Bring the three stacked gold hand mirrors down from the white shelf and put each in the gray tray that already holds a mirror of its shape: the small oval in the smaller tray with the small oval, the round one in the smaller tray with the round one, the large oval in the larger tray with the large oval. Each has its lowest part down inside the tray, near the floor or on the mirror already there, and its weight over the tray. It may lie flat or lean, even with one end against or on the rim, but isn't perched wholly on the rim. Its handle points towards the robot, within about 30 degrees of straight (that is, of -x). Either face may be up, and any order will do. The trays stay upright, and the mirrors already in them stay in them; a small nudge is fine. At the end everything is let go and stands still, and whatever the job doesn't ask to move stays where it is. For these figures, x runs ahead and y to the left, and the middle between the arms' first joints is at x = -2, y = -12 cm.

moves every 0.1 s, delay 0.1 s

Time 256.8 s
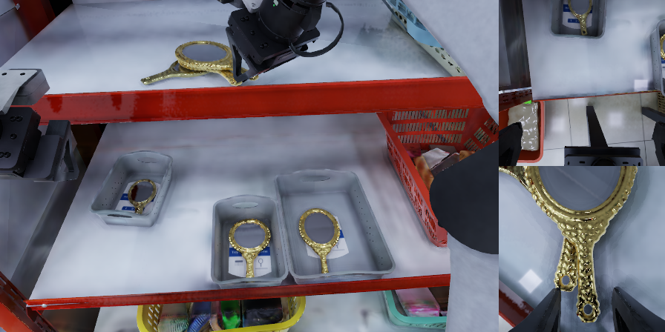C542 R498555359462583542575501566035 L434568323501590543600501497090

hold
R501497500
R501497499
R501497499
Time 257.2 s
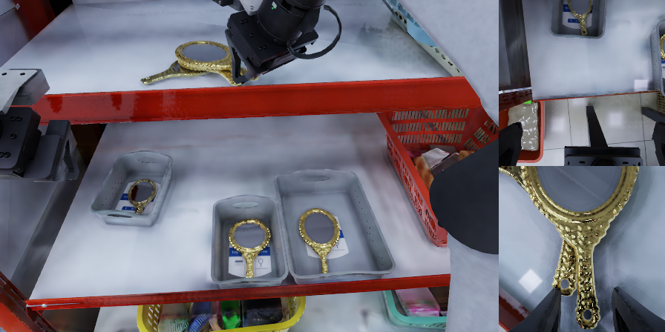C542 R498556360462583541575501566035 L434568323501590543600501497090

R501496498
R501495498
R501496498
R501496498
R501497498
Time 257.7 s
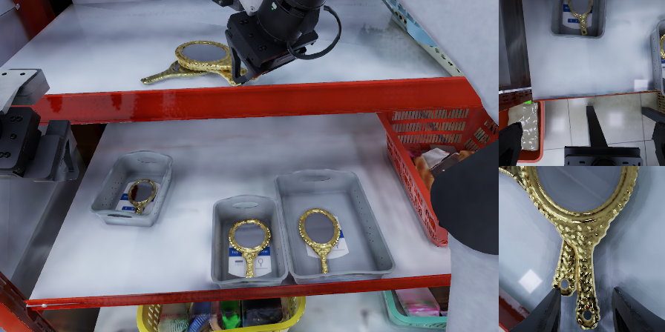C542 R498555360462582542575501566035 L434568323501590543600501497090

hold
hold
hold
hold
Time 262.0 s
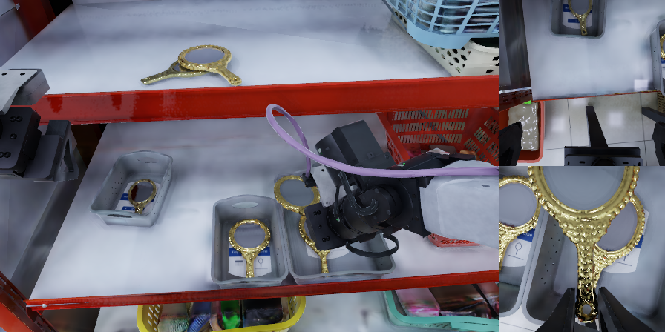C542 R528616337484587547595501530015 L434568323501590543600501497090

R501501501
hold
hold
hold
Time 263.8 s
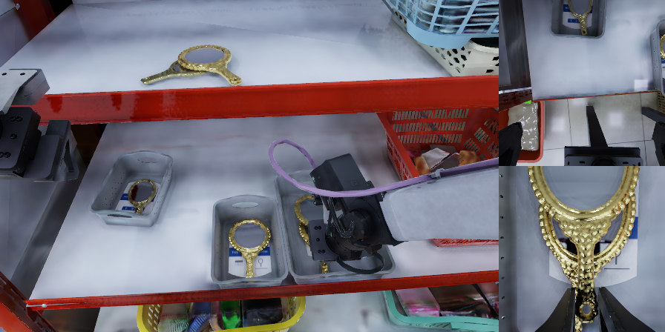C542 R534634341496589545600501507015 L434568323501590543600501497090

R502502499
R502503498
R502503498
R502503497
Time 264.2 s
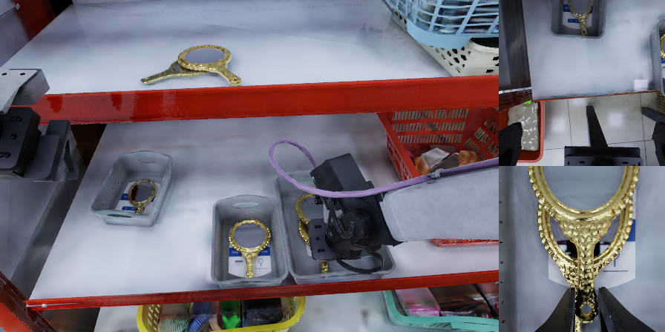C542 R535634341497589546600501506015 L434568323501590543600501497090

R501502497
R501501498
hold
hold
R500500499500499500520
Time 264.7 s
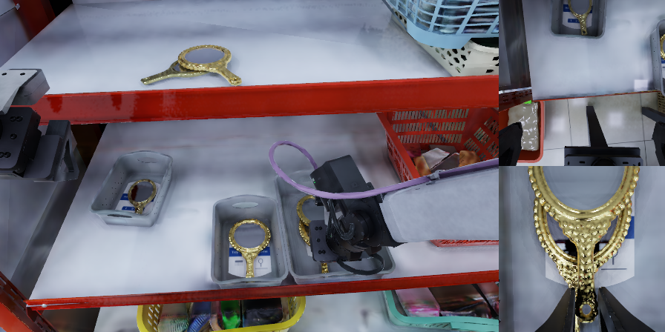C542 R535634341497589545600500505015 L434568323501590543600501497090

R500500499500499500520
R500500499500499500517
R500499500
R496488501501498500500
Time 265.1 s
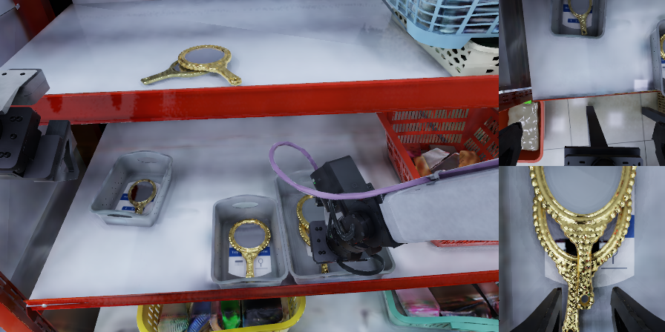C542 R535635340498589545600500505034 L434568323501590543600501497090

R492478501502497500500
R484456498506495501500
R477435497510493502500
R472421491512492502500
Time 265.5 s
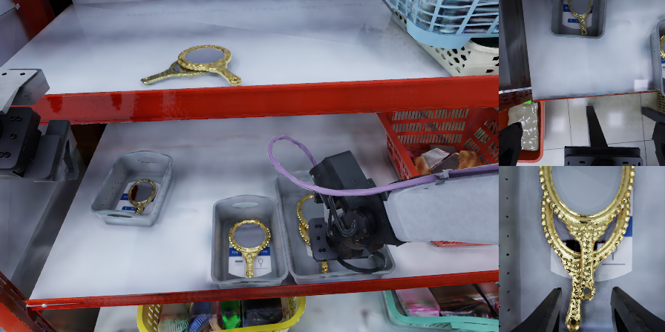C542 R532626340495587549600500510034 L434568323501590543600501497090

R474420485511493501500
R478423481509494500500
R482427480507495499500
R483426487505495499500
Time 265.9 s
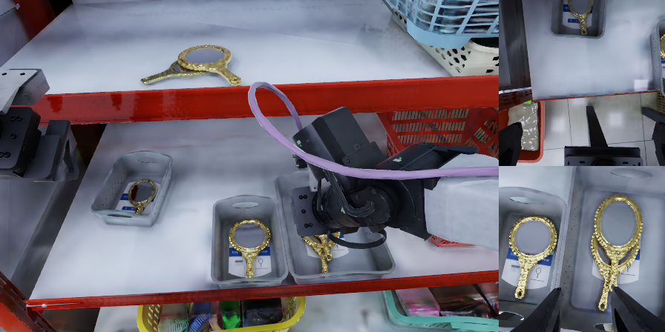C542 R521600337486578561598502521034 L434568323501590543600501497090

R483424493503495499500
R482423499502495498500
R481427502501494497500
R480433504500493496506
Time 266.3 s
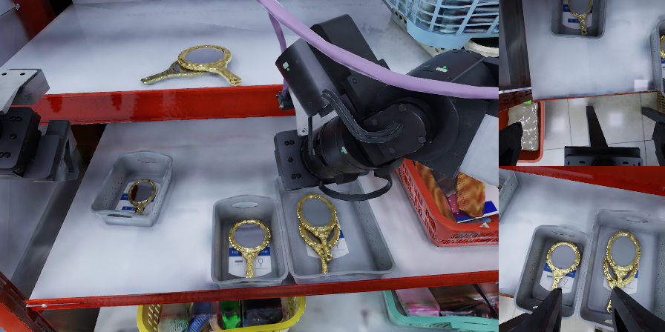C542 R512572338479573565596503527034 L434568323501590543600501497090

R480435506500492496506
R481444509500491496505
R481453512499490496500
R481471516498490496500
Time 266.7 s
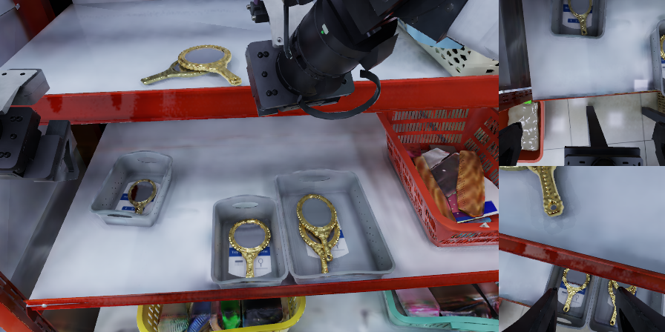C542 R506552343476570567595502532040 L434568323501590543600501497090

R481482521497490496500
R479496531496489496500
R476501540496488497500
R475510539495488498500
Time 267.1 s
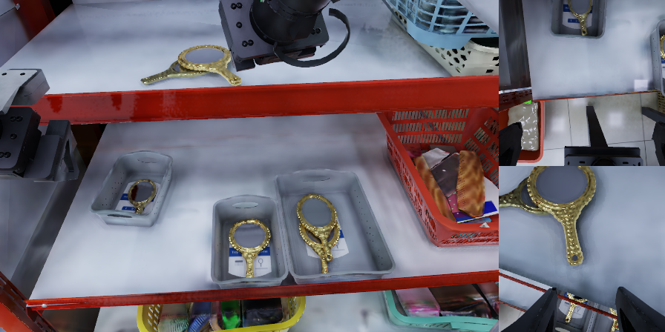C542 R499545353473571565592500539040 L434568323501590543600501497090

R476515533494487498500
R481516518494489498500
R486512508496490498500
R489511500496492499500
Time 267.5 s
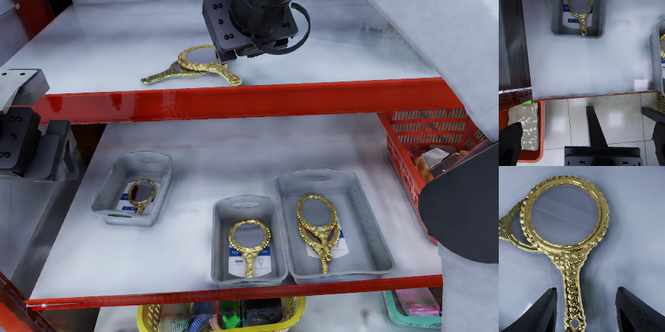C542 R492552365470576558589499546040 L434568323501590543600501497090

R491510498496492499500
R491513499496493499500
R491516499496494499500
R493512499497495499500
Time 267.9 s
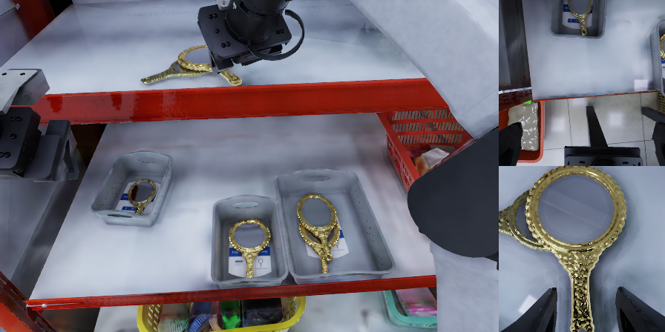C542 R491555365469578554587499550040 L434568323501590543600501497090

R494508500498496500500
R494501501499497501500
R494500501500497501500
R495500501
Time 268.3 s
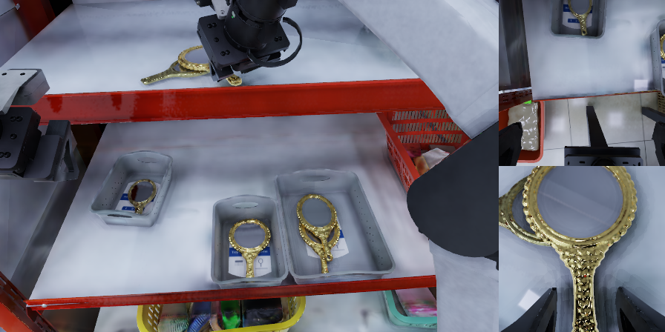C542 R490557365470579553586499551040 L434568323501590543600501497090

R495500500
R495499501
R496499501
R497499501
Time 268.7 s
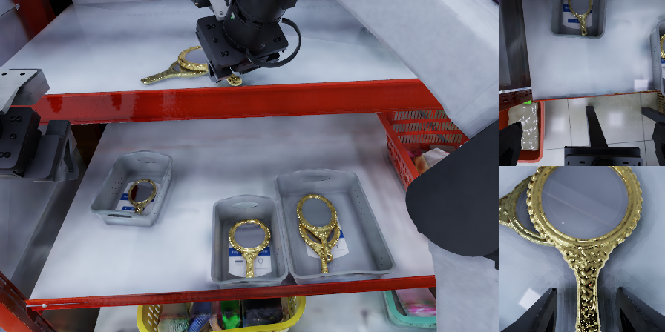C542 R490557365468579552585500553040 L434568323501590543600501497090

R499498501
R500497501
R500498500
R500498500
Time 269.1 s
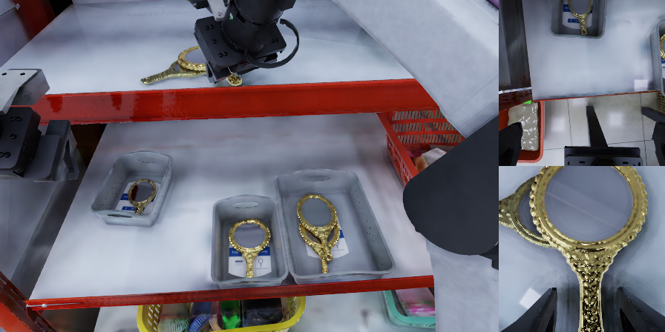C542 R489557365468579552585500553040 L434568323501590543600501497090

hold
hold
hold
R501499500500501500460
R501499500500501500460
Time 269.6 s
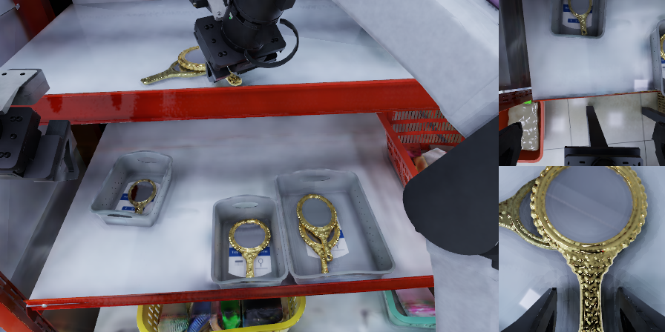C542 R489557365467579552585500553030 L434568323501590543600501497090

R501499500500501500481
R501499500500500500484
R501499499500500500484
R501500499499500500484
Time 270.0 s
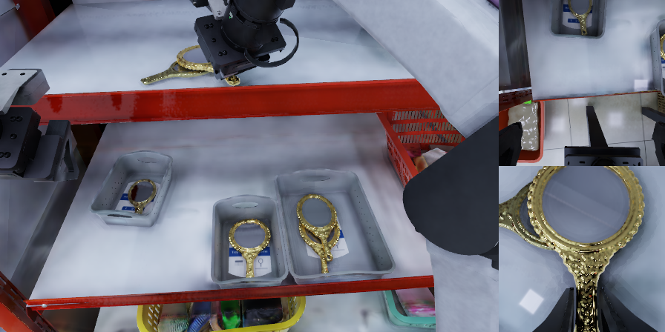C542 R489557365467579552585500553017 L434568323501590543600501497090

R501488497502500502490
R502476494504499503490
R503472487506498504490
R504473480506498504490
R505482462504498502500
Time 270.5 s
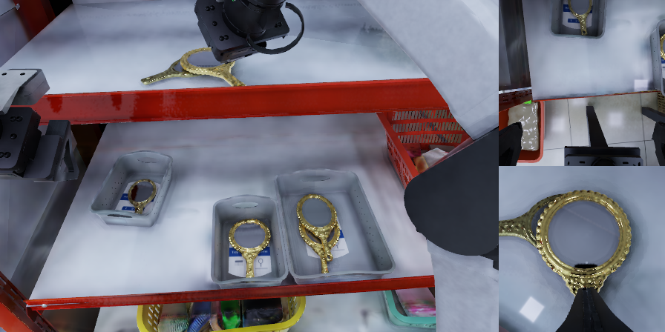C542 R490551364465575555585500553000 L434568323501590543600501497090

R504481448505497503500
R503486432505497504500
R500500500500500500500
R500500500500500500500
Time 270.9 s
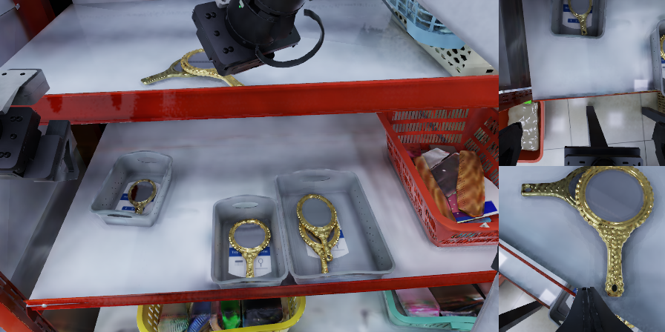C542 R490547347460574554581500559000 L434568323501590543600501497090

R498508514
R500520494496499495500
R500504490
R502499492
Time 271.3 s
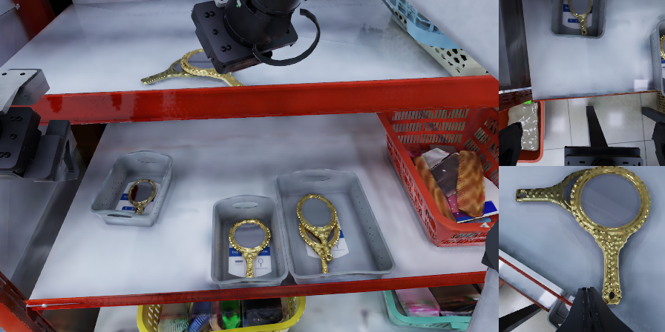C542 R489548351462574555582500557000 L434568323501590543600501497090

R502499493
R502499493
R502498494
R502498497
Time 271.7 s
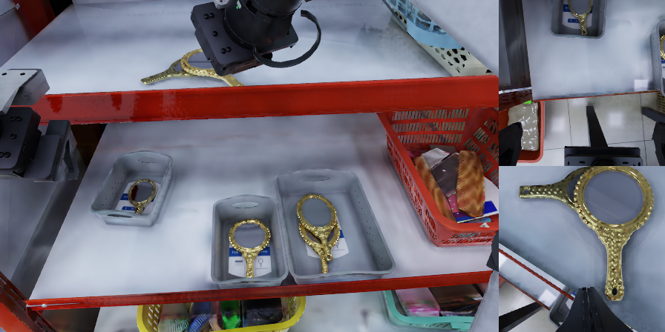C542 R490548350462574555582500557000 L434568323501590543600501497090

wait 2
R500502501
R500502501
R501500511499502500519
R501498520498504500519
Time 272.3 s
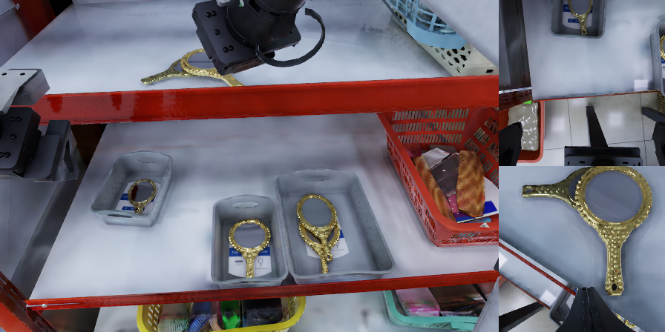C542 R490547349461574555582500557004 L434568323501590543600501497090

R501501530497506499526
R502510536496507498513
R503523530493507496508
R503526523492506495500
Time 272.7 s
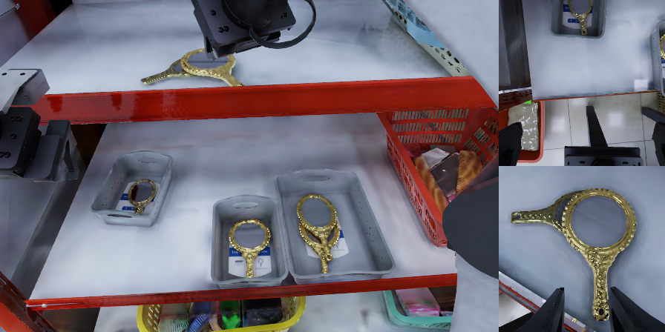C542 R489546357463573557584500554030 L434568323501590543600501497090

R502519513494504497500
R503511508496503498500
R504507504497503499500
R504505504497503500500
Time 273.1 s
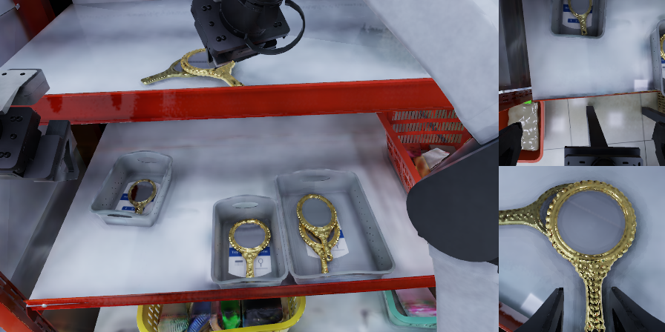C542 R489550361467577555585500552031 L434568323501590543600501497090

R503504505498503500500
R502504506498503500500
R501506505
R500507504
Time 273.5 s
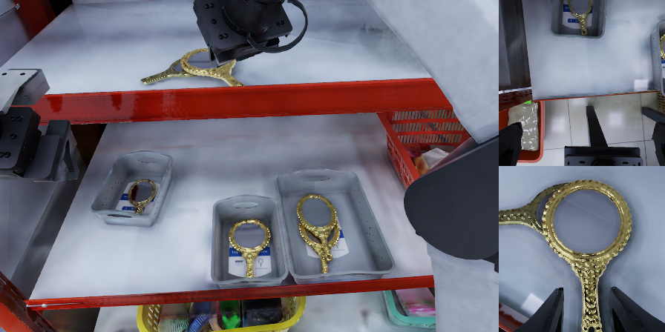C542 R490550362468577555586500551031 L434568323501590543600501497090

R500505501
hold
hold
hold
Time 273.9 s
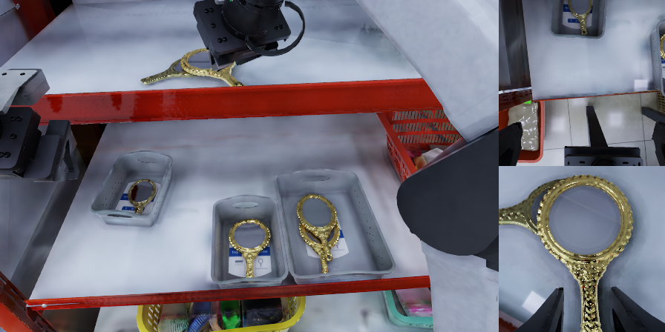C542 R490552362469578554587501550031 L434568323501590543600501497090

R501504502499499499500
R501508505498499499500
R501513504496498498500
R499516503495497497500
R497515500495496497500
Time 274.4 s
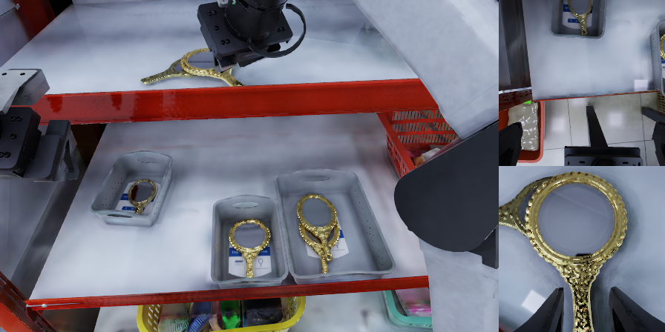C542 R491554364471580552588500548031 L434568323501590543600501497090

R497511498497496498500
R497505497498496499500
R498502497499496500500
R498501497499496500500
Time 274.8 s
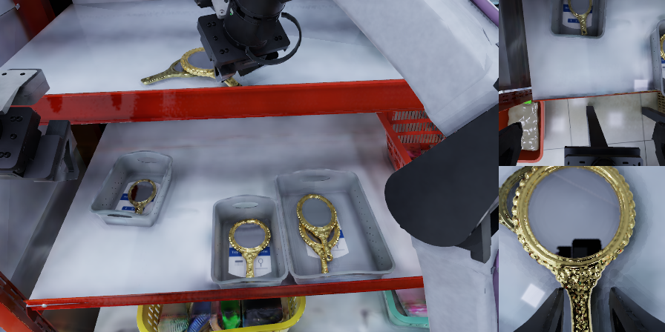C542 R491557364472582550587500549031 L434568323501590543600501497090

R498501497499497500500
R498501497500497500500
R498501497500497500500
R498500497
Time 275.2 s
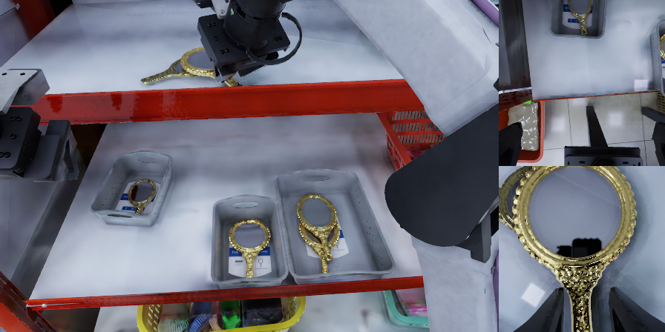C542 R491558364472583548587500550031 L434568323501590543600501497090

R498496498
R499495498
R499495498
R500495499
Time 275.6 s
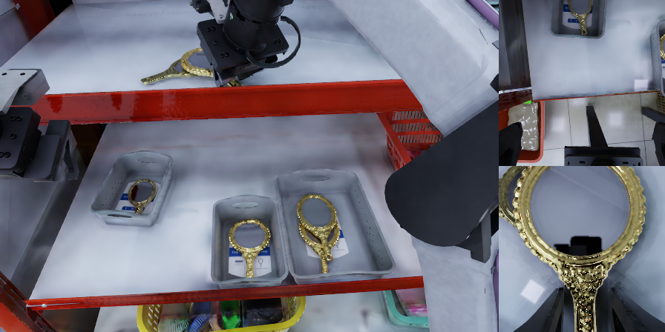C542 R491559363472583548586500551031 L434568323501590543600501497090

R501495499
R501495499
R501496499
R501497499
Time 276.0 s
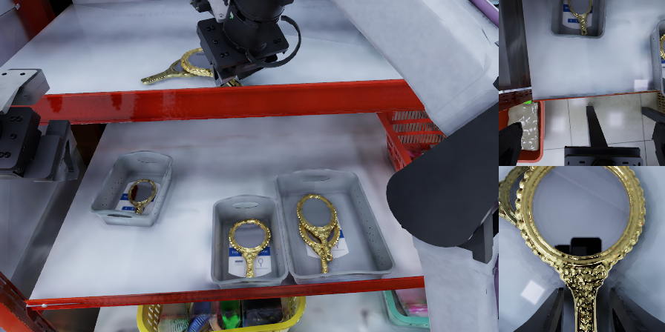C542 R491558363471583548586500551031 L434568323501590543600501497090

hold
hold
hold
hold
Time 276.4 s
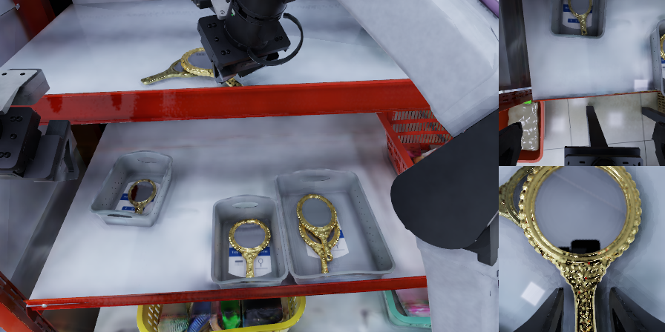C542 R491557363471582549586500551031 L434568323501590543600501497090

hold
hold
R499502501
R499503501
R499503501499500500500
R499503501
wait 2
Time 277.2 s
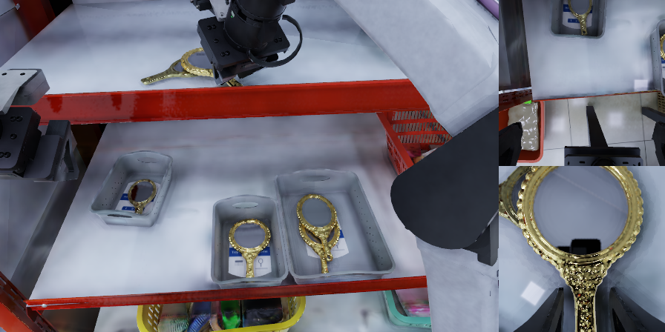C542 R491558363470582548586500552031 L434568323501590543600501497090

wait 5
R500501501499500499469
R500501501499500499469
R500503501499500499482
R500507500498500499483
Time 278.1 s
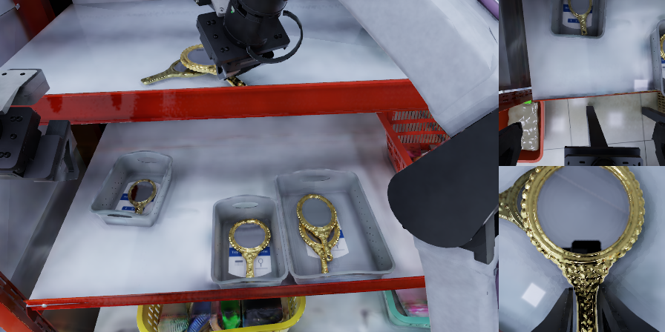C542 R490556363470582549586501552018 L434568323501590543600501497090

R500507500498500499483
R500506500
R500496502503500501490
R499487504507499503490
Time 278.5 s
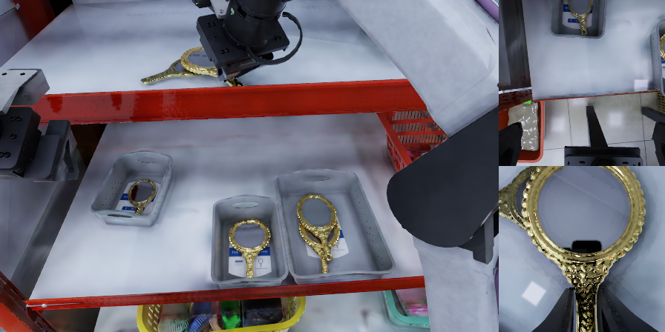C542 R490557363470582548586501552017 L434568323501590543600501497090

R499475505511499506490
R501465504515499508490
R501457500519499511490
R500449498522500513490
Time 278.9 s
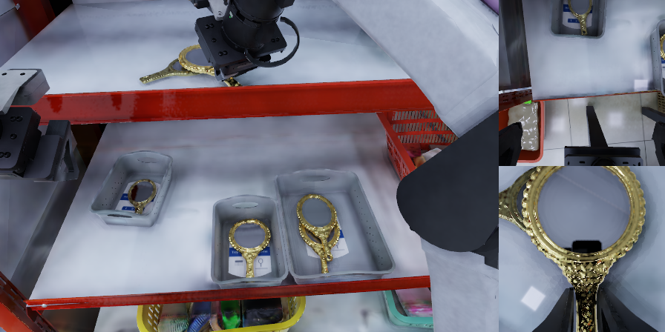C542 R489557364467579552585501552017 L434568323501590543600501497090

R499447489521500513490
R498448483520500512490
R498462466515499508490
R499474453510499506490
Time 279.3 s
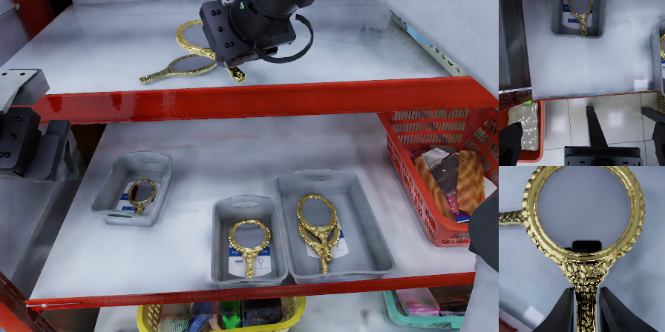C542 R490549359461569561584500554017 L434568323501590543600501497090

R502485441507501505490
R506492435506502505490
R510500434505504505490
R512504437505505505490
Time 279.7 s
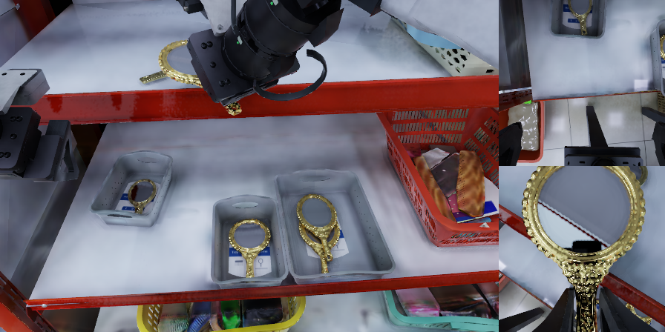C542 R489551339459570559581499559017 L434568323501590543600501497090

R512508451504507505490
R511512463503509504490
R511519479500511503490
R510526488499512502490
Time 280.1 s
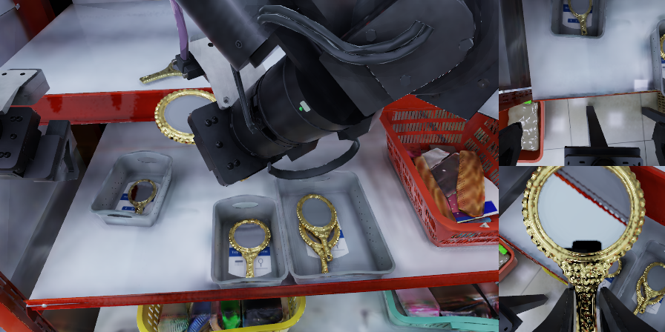C542 R491560318460572557581498559017 L434568323501590543600501497090

R510539499495515500490
R509548506493517499490
R508554515491519499490
R505560522490520499490
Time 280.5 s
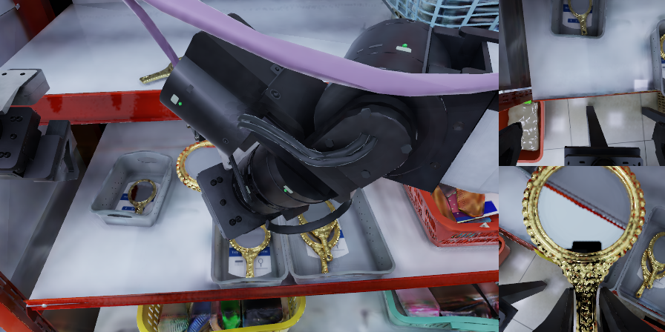C542 R494578317473580553587497549017 L434568323501590543600501497090

R504563528490520499490
R501563529489519501490
R497560529490518502490
R495558530490518503490
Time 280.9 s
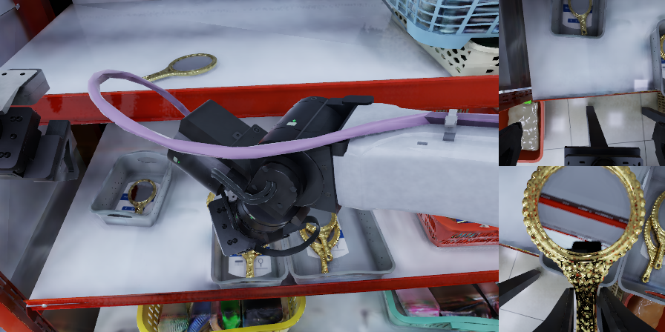C542 R498599324489588546594495533017 L434568323501590543600501497090

R494547525493515504490
R495536521495512504490
R495517513499508505490
R495504508501505504490
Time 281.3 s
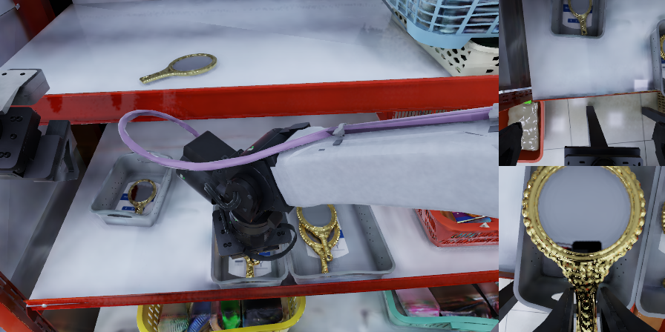C542 R497617331496593537598497519017 L434568323501590543600501497090

R497498504502503503490
R499497503502502502490
R500497502
R501498502
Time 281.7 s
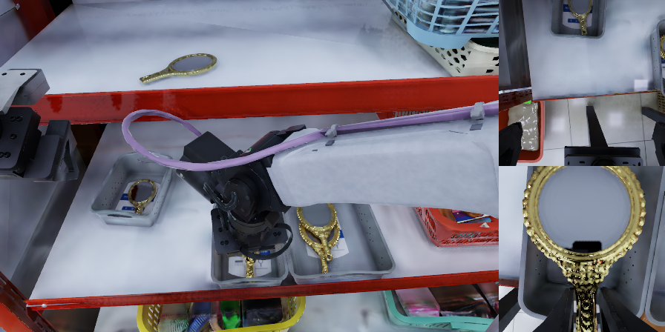C542 R496617332494592538598499517017 L434568323501590543600501497090

R501498501
R502498501
R502498501
R502498501
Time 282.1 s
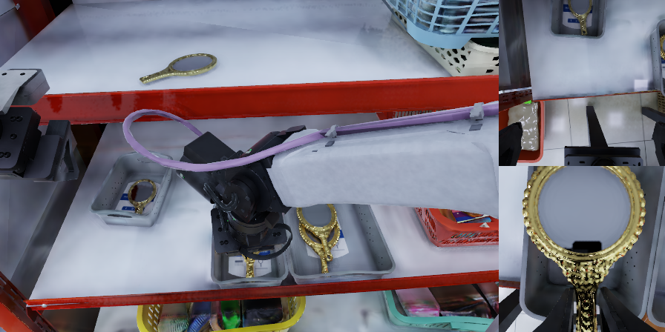C542 R496617332494592538599500517017 L434568323501590543600501497090

R501497501
R501497501
R501496502
R501497501
R500497501
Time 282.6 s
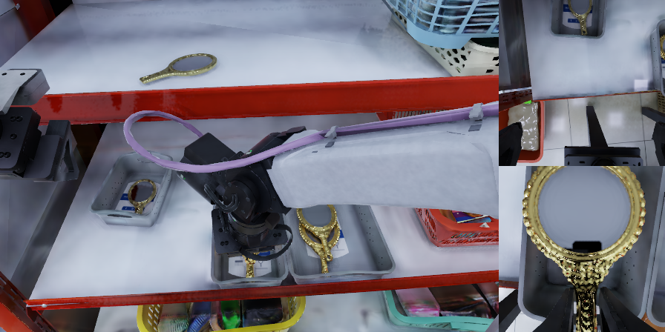C542 R496617332494592538599499516017 L434568323501590543600501497090

R500497501
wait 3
R500506502499501500490
R500514505498503500490
R500522507497504500490
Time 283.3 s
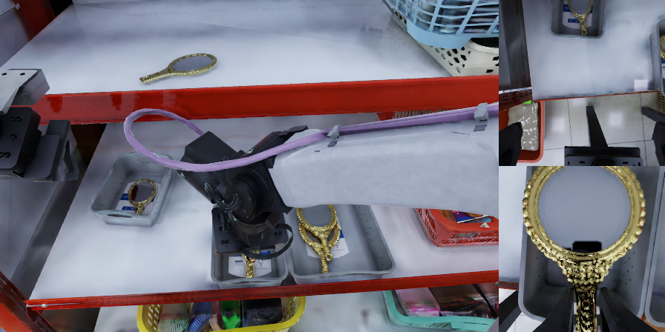C542 R496617333494592539599500515017 L434568323501590543600501497090

R500532507496505499490
R500536505495505498490
R499535503494504498490
R498530502494504499490
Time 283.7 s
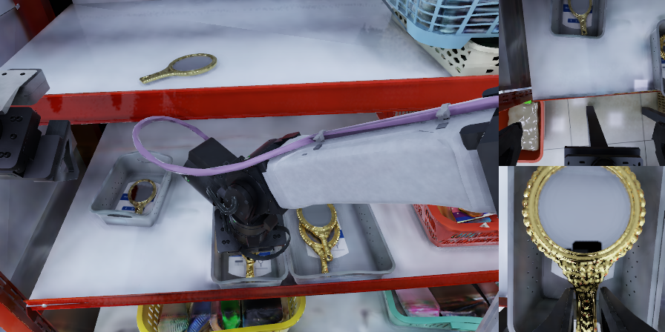C542 R497622335496592538599499511017 L434568323501590543600501497090

R498527502495503500490
R498528500496502500490
R498529499498501501490
R499529497499501500490
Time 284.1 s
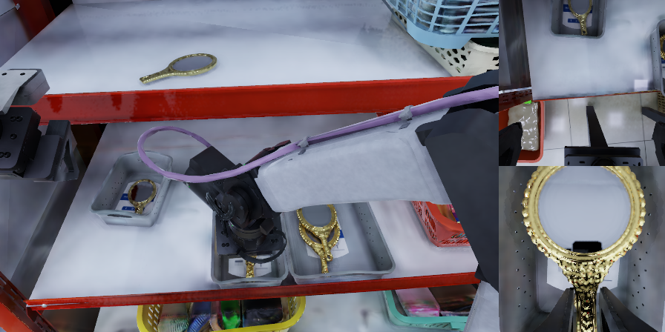C542 R497628337498593537600500507017 L434568323501590543600501497090

R499527497
R498520499
R498515500
R499512499
